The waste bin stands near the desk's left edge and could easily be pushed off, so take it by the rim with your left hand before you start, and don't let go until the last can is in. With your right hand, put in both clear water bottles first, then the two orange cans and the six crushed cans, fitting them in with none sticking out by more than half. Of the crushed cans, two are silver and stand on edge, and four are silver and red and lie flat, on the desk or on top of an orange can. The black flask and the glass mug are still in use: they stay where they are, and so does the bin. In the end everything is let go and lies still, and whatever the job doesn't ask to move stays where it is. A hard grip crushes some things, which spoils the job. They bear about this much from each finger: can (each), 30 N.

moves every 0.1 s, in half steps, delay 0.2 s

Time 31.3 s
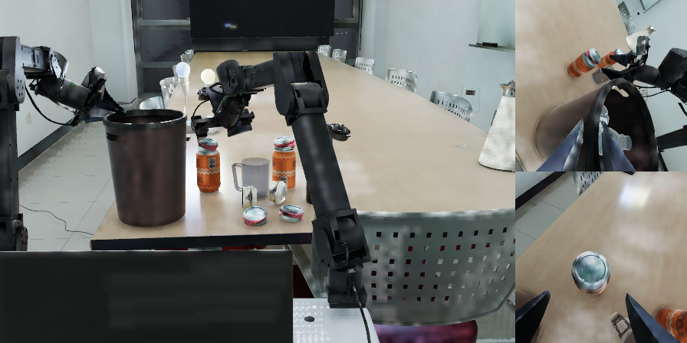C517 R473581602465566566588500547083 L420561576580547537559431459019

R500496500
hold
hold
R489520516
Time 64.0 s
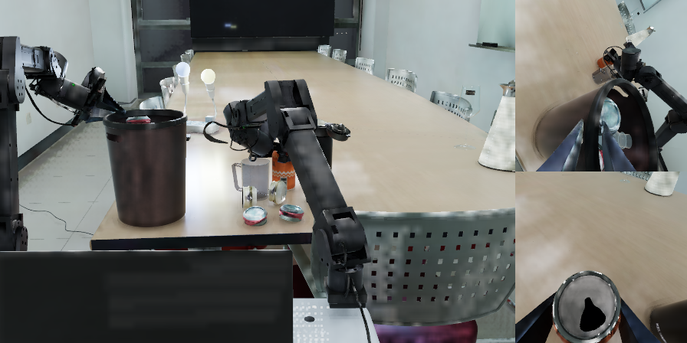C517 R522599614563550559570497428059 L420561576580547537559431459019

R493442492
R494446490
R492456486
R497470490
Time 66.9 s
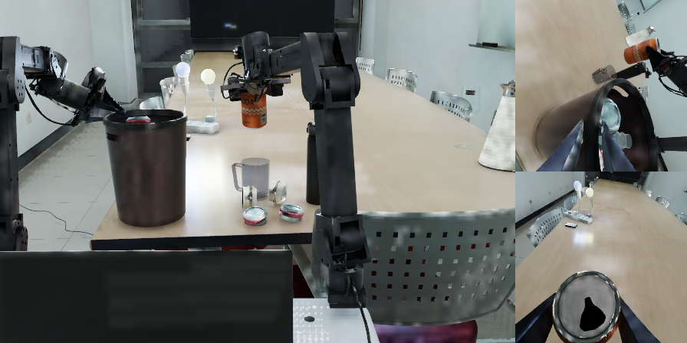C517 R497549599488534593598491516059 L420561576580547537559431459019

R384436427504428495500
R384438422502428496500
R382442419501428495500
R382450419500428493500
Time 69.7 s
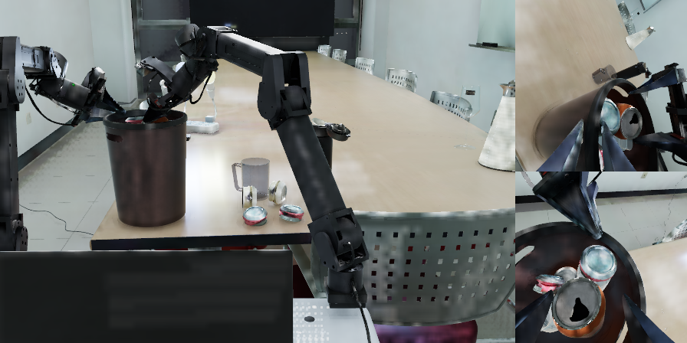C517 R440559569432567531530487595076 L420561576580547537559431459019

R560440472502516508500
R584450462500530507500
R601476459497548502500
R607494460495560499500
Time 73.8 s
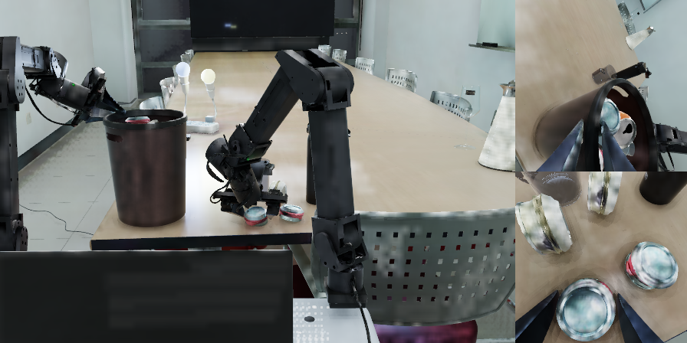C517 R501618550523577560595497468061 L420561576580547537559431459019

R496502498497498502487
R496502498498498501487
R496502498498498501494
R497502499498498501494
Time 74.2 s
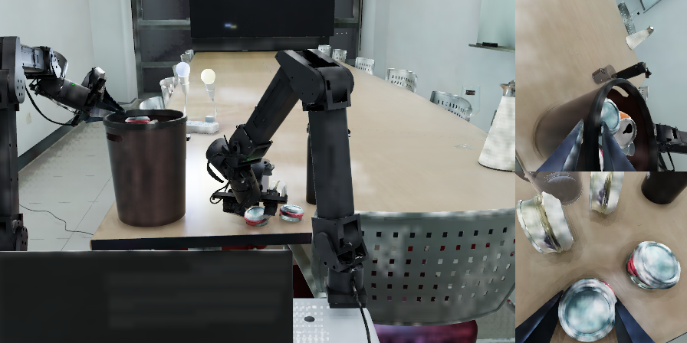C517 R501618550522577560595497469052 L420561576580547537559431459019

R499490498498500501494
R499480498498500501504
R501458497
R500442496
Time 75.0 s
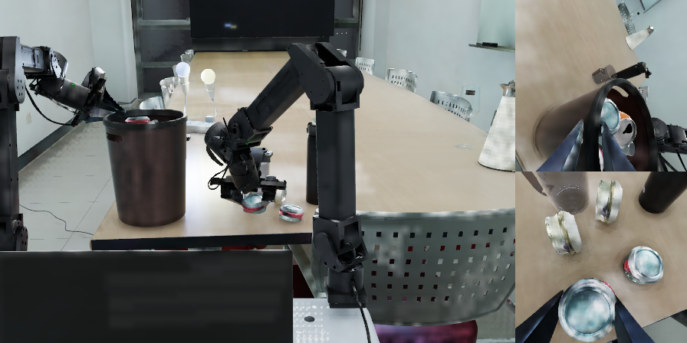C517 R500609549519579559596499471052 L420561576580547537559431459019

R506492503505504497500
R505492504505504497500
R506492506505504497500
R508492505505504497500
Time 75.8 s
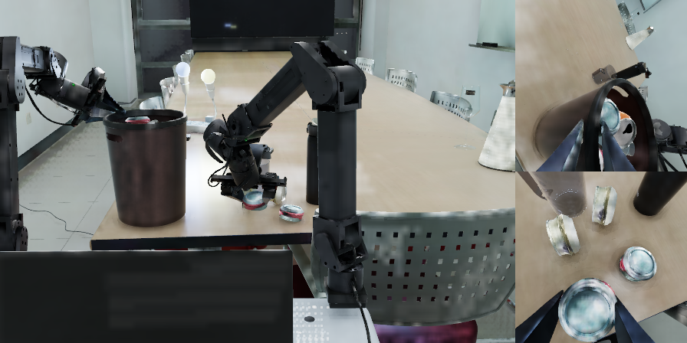C517 R500607548521578559595498469052 L420561576580547537559431459019

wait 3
R487472505502488499500
R471444510503476498500
R454412513505462497500
R445402514504452495500
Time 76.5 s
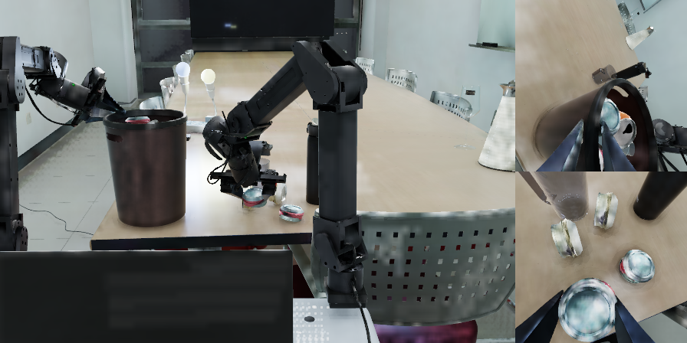C517 R499603549520576562596498472052 L420561576580547537559431459019

R439388515506444494500
R435380515508438493500
R435376515506432494500
R436376517506430494500
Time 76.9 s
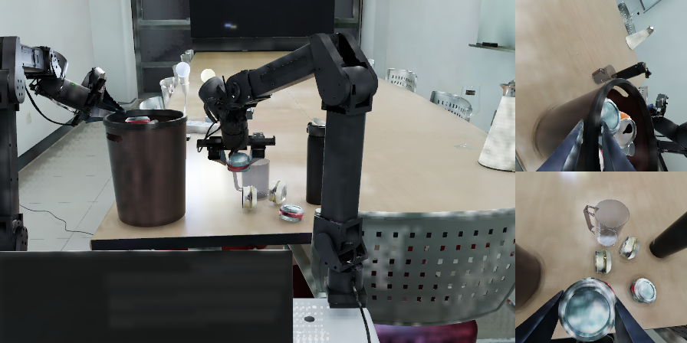C517 R489582554502572570600498500052 L420561576580547537559431459019

R432390519505428497500
R425406519502428496500
R414440516501432497500
R407464516502436499500
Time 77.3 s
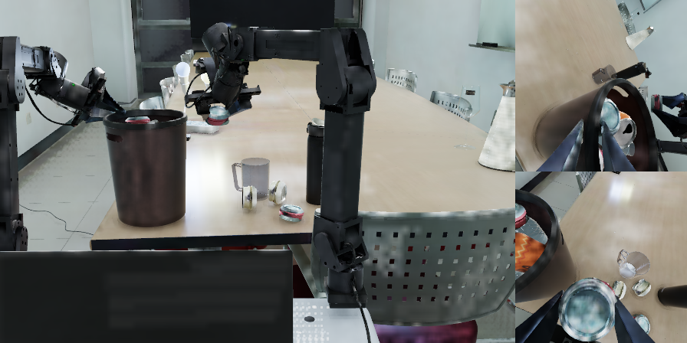C517 R477556559473567569591496540052 L420561576580547537559431459019

R396494517503436501500
R389508517505436501500
R407506511505442504500
R430498507505450504500
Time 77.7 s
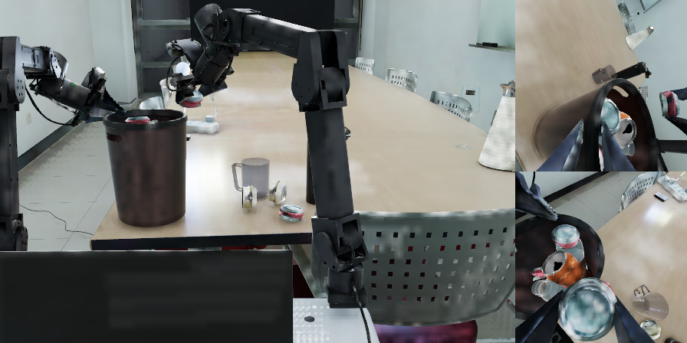C517 R460550564449566555570494571052 L420561576580547537559431459019

R453516500501462502500
R470544497498472497500
R484552496495482496500
R488544495497490499500
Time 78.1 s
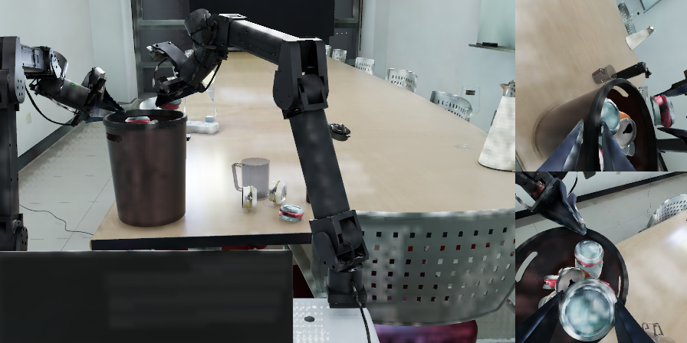C517 R448552566437565542549493587052 L420561576580547537559431459019

R490520499499492503517
R490498499501494506517
R492494495500494504510
R495496496
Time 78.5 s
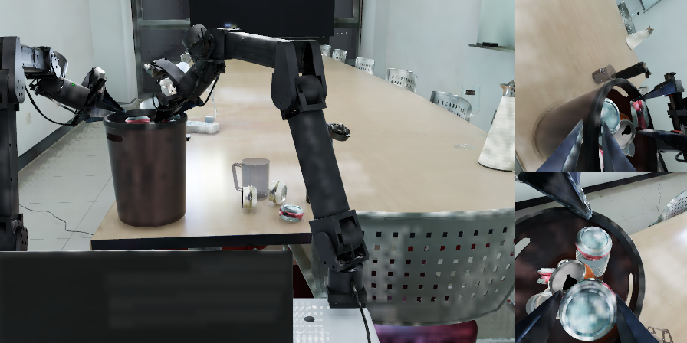C517 R447560566437568537545493589062 L420561576580547537559431459019

R495496496
R495496496
R495496496
R496496498
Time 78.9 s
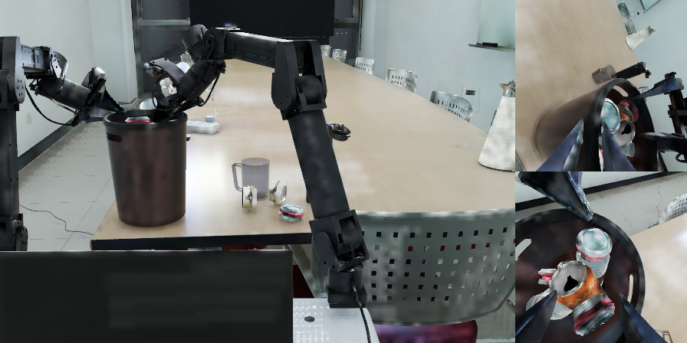C517 R447560566437568537545493589067 L420561576580547537559431459019

hold
hold
R513474495502502503500
R527450486503502505500
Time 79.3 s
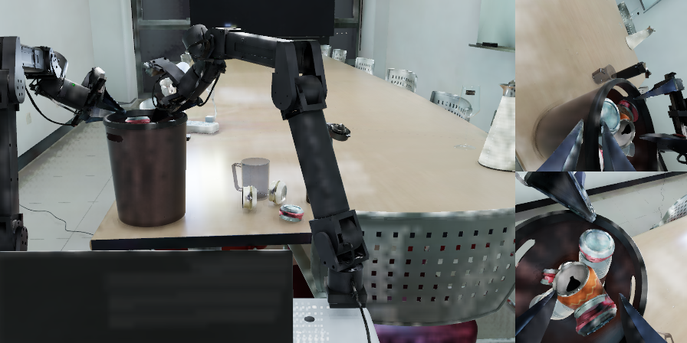C517 R447560566435567536544494590067 L420561576580547537559431459019

R553452476503506505500
R572468469500512504500
R589500470496520500500
R600518473492526495500
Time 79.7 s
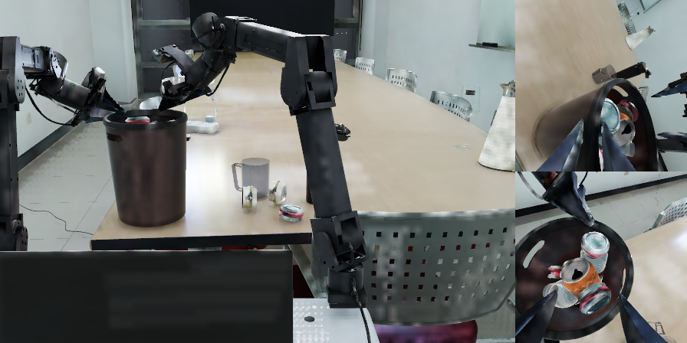C517 R454552563434565539546493589067 L420561576580547537559431459019

R608548478490534492500
R609568480490538492500
R605584484489540493509
R602586488491540493509
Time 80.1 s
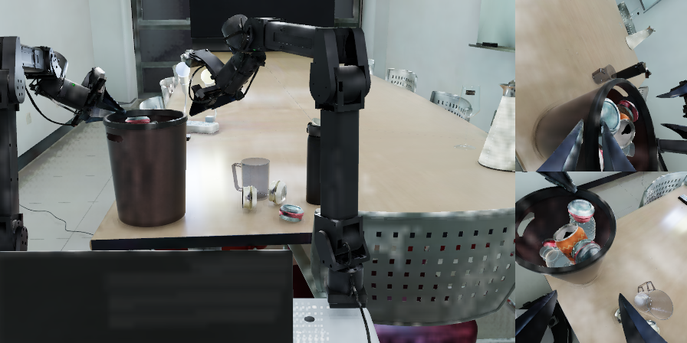C517 R473557556443568546560495580067 L420561576580547537559431459019

R599590490492540495510
R596592490492540495506
R596594490491540496506
R596594490490540494500
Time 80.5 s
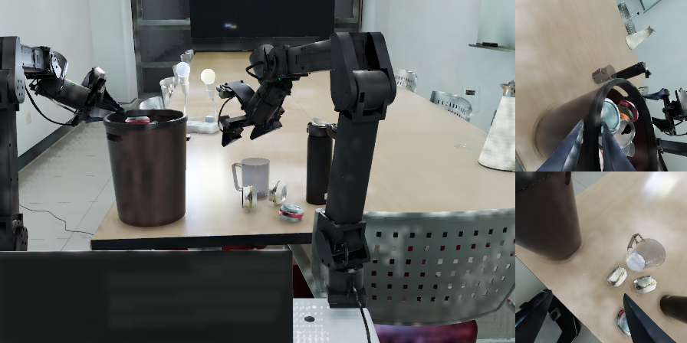C517 R493574552459574553577497564079 L420561576580547537559431459019

R595590488490542494500
R593586484491542496500
R582574486492538498500
R570562489492534498500
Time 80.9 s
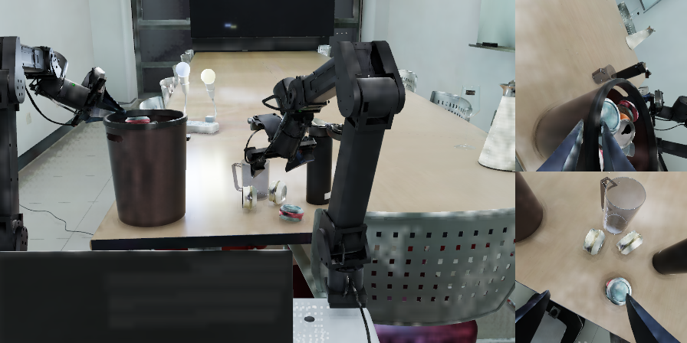C517 R512592548475579556591498542083 L420561576580547537559431459019

R545550501495524499500
R527544507496516498500
R514528508499508498500
R508514502
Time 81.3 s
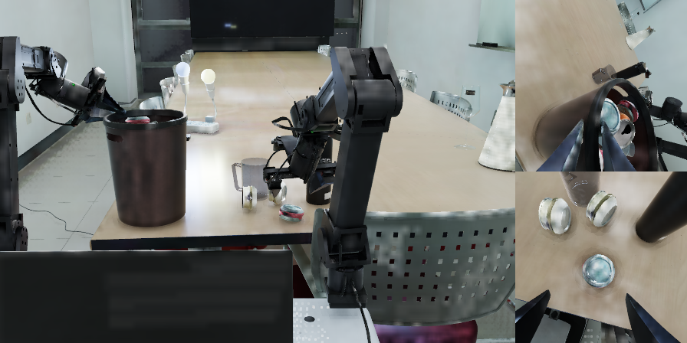C517 R522603546485581556597499526083 L420561576580547537559431459019

R505506501
R504508500
R505508497
R505508497
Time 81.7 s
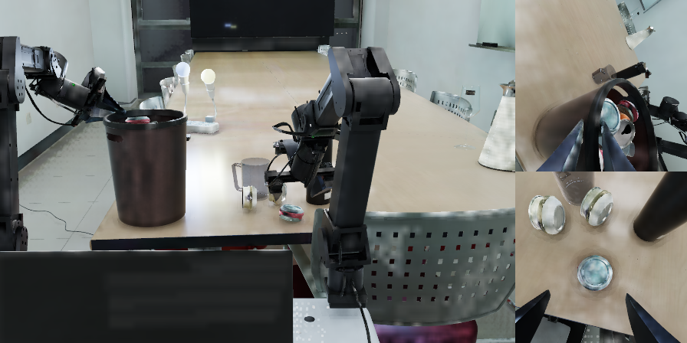C517 R523604547486581557597500524083 L420561576580547537559431459019

R503506498
R502504499
hold
hold
R499524514
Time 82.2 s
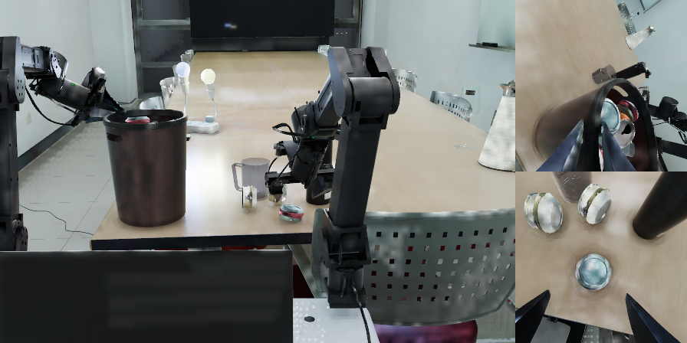C517 R524605547487581557597499523083 L420561576580547537559431459019

R497548530
R495554538
R492546542
R493532535505500501494
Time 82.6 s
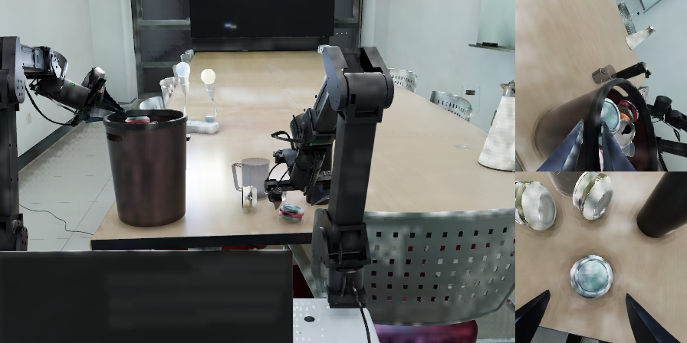C517 R523612549488583555597499523083 L420561576580547537559431459019

R495522526503500501494
R496508516503500501487
R498500508503500501487
R499494505503500501487
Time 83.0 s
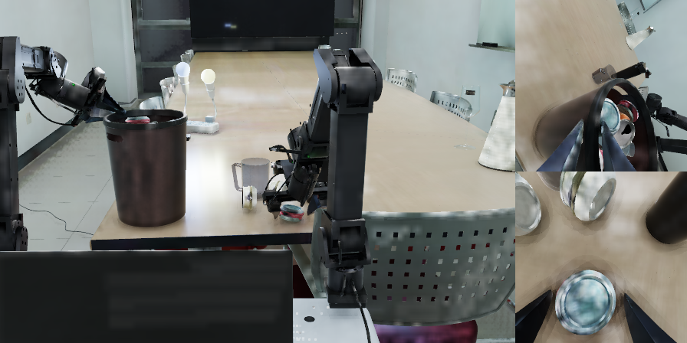C517 R522619554487583555597499523076 L420561576580547537559431459019

R500496504503500501487
R499496503503500501487
R498496504503500501487
R498498501500500500487
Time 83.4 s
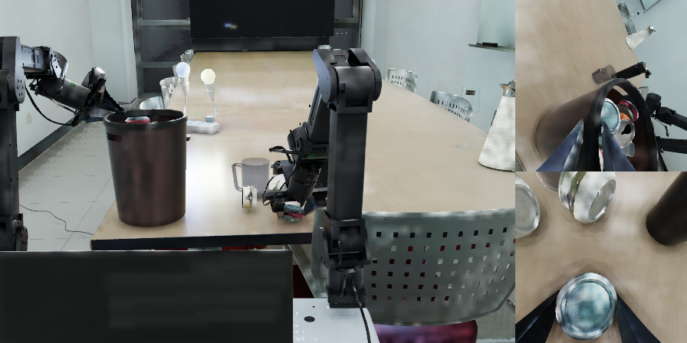C517 R522619555487582556597499523057 L420561576580547537559431459019

R500498500500500500487
R500498500500500500494
R500498500500500500494
R500488500500500500494
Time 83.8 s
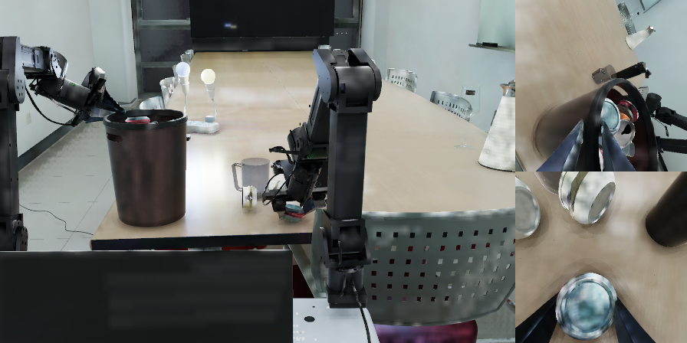C517 R522619555487582556597499523053 L420561576580547537559431459019

R500476500500500500504
R501458497
R503448494
R503456489
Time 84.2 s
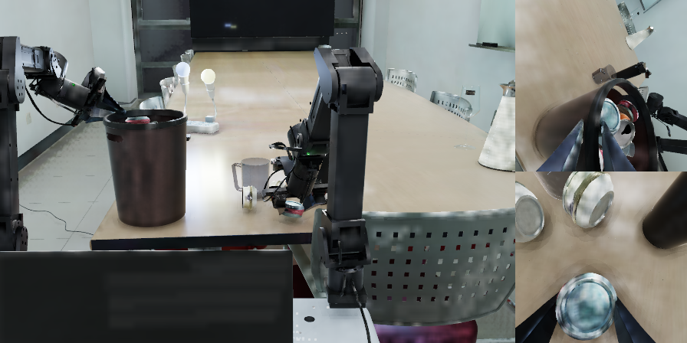C517 R522615555487582556597499523053 L420561576580547537559431459019

R502468487
R501486490
R500494496
hold
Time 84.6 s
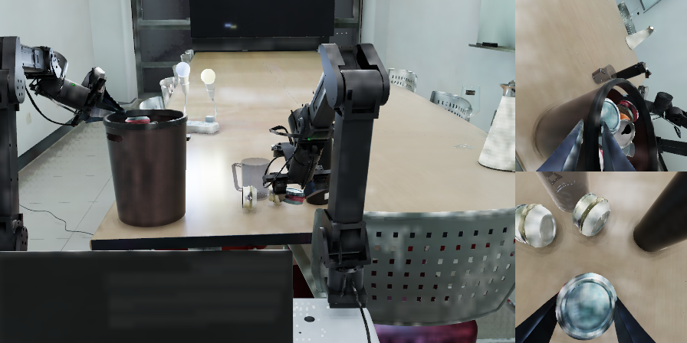C517 R523607554487581557597499523053 L420561576580547537559431459019

hold
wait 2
R482474506504490500500
R464450510511482498500
R441424514516470500500
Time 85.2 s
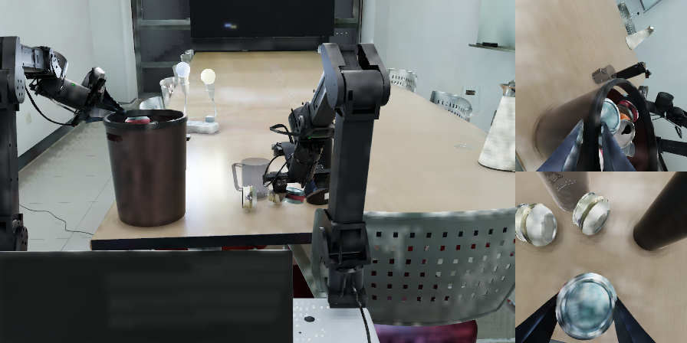C517 R523607554487582556597499523053 L420561576580547537559431459019

R428412515516464500500
R415402518519458500500
R410398516520456502500
R405398517518454503500
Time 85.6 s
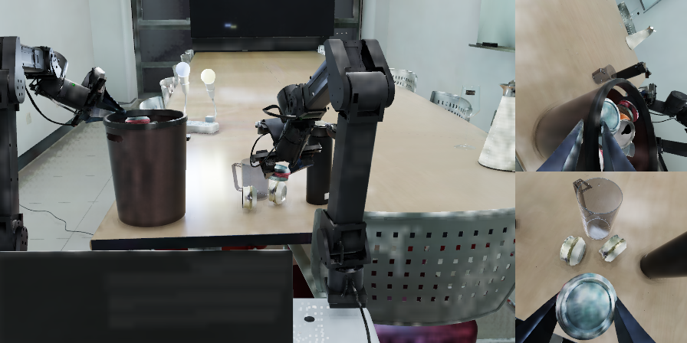C517 R512591558477575562592496539053 L420561576580547537559431459019

R400402520518454503500
R398408521516452504500
R397410522517450506500
R393414524517448509500
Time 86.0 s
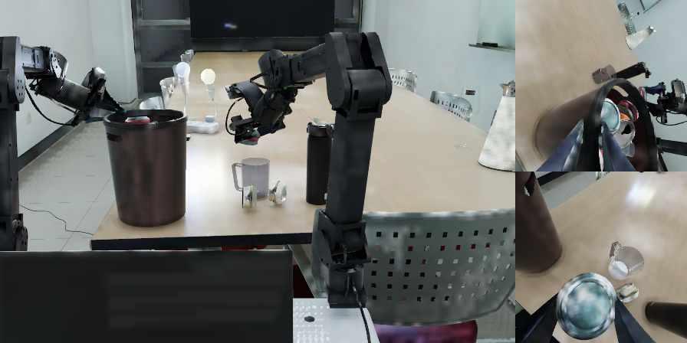C517 R493570563457566562578491562053 L420561576580547537559431459019

R387416525515444510500
R377434524516444511500
R371452521514444512500
R369476517512448512500
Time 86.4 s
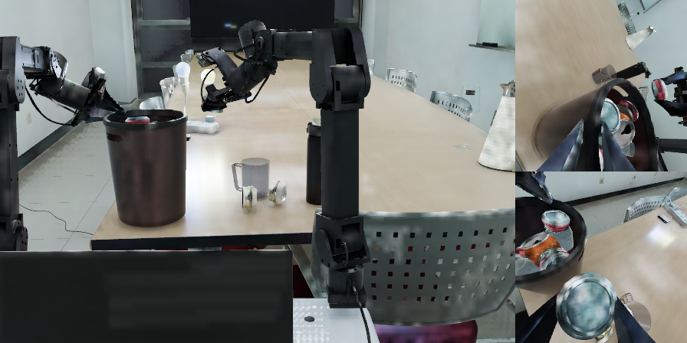C517 R472552570435555552555486583053 L420561576580547537559431459019

R374488514510454513500
R391504509506462510500
R410512505504466507500
R441534502500476496500
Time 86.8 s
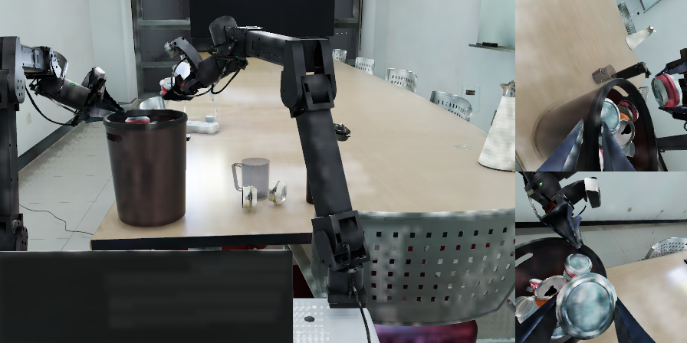C517 R448548575418546534529483594053 L420561576580547537559431459019

R464556498496484486500
R484556493496492486500
R494546494497496488500
R499522498501498495516
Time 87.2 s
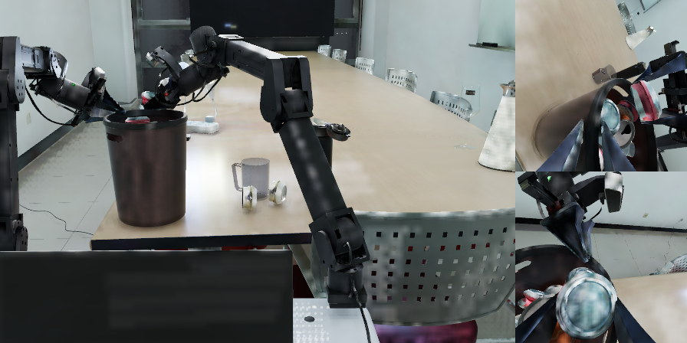C517 R437555576416549522516483597053 L420561576580547537559431459019

R498508501502498499516
R498504501502498499510
hold
hold
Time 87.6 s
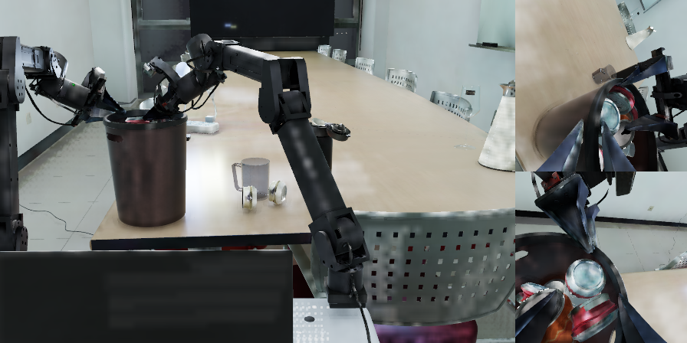C517 R437559576418552521515484598067 L420561576580547537559431459019

R499506498
R499504498
hold
hold
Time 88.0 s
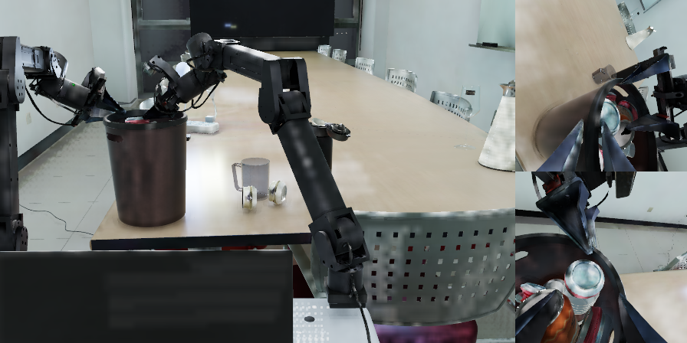C517 R437559576417552521514483597067 L420561576580547537559431459019

hold
R514476496500500504500
R531450493501502509500
R562444487500510507500
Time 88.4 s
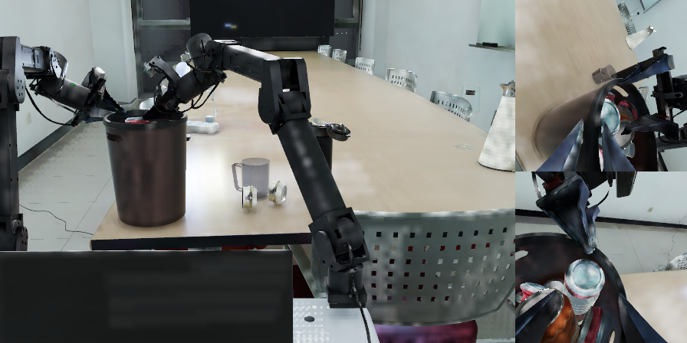C517 R437559576417552521514483597067 L420561576580547537559431459019

R588446487498518504500
R611466490494534497500
R626488493490546492500
R621514493488554491500
